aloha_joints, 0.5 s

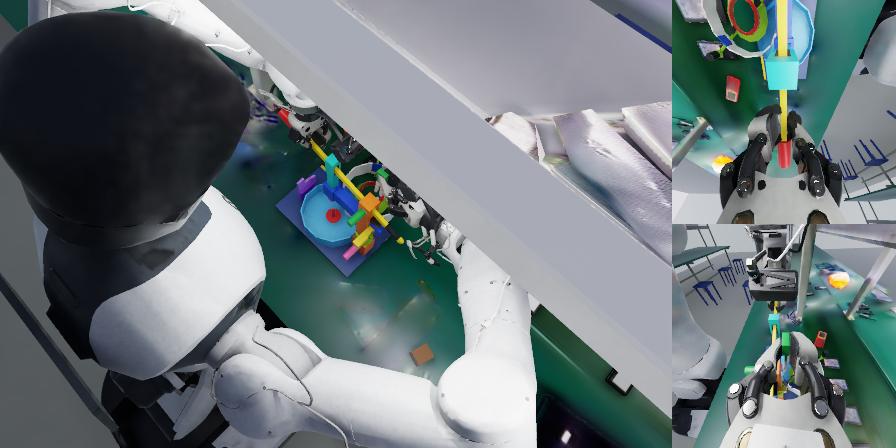R joints 53 -43 -73 -102 -23 -46 -49, 385 -109 362, 0 99 -13, 100 0 -1, 10. L joints -60 -76 44 -102 -31 -32 -55, 357 62 314, 0 -2 -100, -100 1 0, 8. Camera 54 -318 1131, 24 25 -94, 71 -70 0
[-1.050, -1.334, 0.770, -1.781, -0.549, -0.556, -0.953, 0.07, 0.925, -0.742, -1.267, -1.787, -0.409, -0.803, -0.854, 0.08]

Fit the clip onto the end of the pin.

[-1.050, -1.334, 0.770, -1.781, -0.549, -0.556, -0.953, 0.00, 0.938, -0.733, -1.280, -1.808, -0.417, -0.796, -0.849, 0.00]
